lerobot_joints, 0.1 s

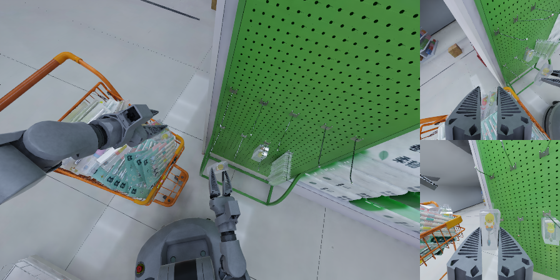R joints -85 4 -7 -107 8 12 -5, 510 -182 699, 99 -3 -13, -6 -97 -24, 48. L joints -29 49 73 -108 -54 58 -14, 672 28 904, 55 -44 -71, -82 -44 -36, 48. Base. Camera 342 -63 1431, 40 -13 -91, -15 -99 8
{"right_j1.pos": -85.0, "right_j2.pos": 4.0, "right_j3.pos": -6.9, "right_j4.pos": -106.6, "right_j5.pos": 7.9, "right_j6.pos": 11.9, "right_j7.pos": -4.5, "right_grip.pos": 40, "left_j1.pos": -29.1, "left_j2.pos": 49.0, "left_j3.pos": 72.7, "left_j4.pos": -108.3, "left_j5.pos": -54.2, "left_j6.pos": 57.6, "left_j7.pos": -13.7, "left_grip.pos": 40, "forward.pos": 0.0, "left.pos": 0.0, "turn_left.pos": 0.0}

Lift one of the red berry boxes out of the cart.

{"right_j1.pos": -85.0, "right_j2.pos": 7.7, "right_j3.pos": -7.1, "right_j4.pos": -103.3, "right_j5.pos": 2.7, "right_j6.pos": 11.3, "right_j7.pos": -12.9, "right_grip.pos": 3, "left_j1.pos": -28.4, "left_j2.pos": 47.0, "left_j3.pos": 74.2, "left_j4.pos": -105.0, "left_j5.pos": -52.0, "left_j6.pos": 58.5, "left_j7.pos": -11.2, "left_grip.pos": 42, "forward.pos": 0.0, "left.pos": -0.1, "turn_left.pos": 0.0}
